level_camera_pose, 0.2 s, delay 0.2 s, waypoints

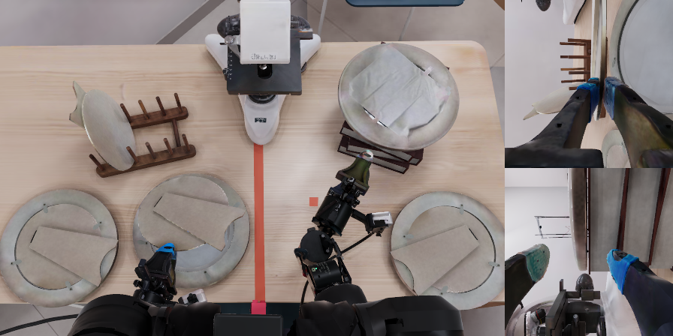R 203 877 331, 50 0 86, 0 100 0, 51. L -158 872 163, 23 34 91, 8 93 -37, 3. Camera 998, -1 94 34, 100 1 0
R551719333550500586500600500051 L460718291523534591508593463003

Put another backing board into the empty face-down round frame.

L462722288523538590497592462000
